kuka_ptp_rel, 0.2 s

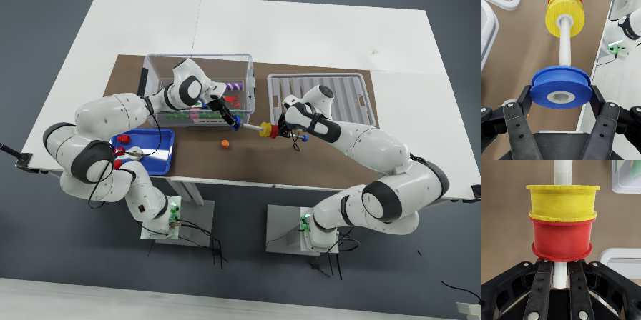R joints 27 -22 -2 -150 30 135 -90, 363 -151 134, -3 39 -92, 99 12 1, 17. L joints -62 -21 26 -136 -36 123 48, 347 54 224, -21 -59 -78, -83 -31 46, 69. Camera -240 -4 1171, 39 2 -92, 7 -100 1

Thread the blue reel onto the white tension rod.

R: GRIP(0.4)
L: PTP_REL {A1 0.23, A2 0.05, A3 -0.17, A4 0.04, A5 0.09, A6 -0.06, A7 0.17}
L: GRIP(30.0)
